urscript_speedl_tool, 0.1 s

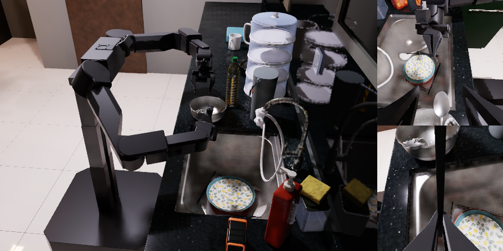R 77 847 1186, 11 62 77, 97 11 -23, 6. L 62 725 1326, -6 61 -79, -100 -1 7, 60. Camera 932, 0 56 83, 100 0 0

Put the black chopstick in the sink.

speedl(in_tool([-0.109, 0.100, 0.099, -0.08, -0.93, 0.24]), a=5) # right
rq_move(255) # right
speedl(in_tool([-0.054, 0.010, 0.028, -0.02, -0.88, 0.06]), a=5) # left
rq_move(103) # left
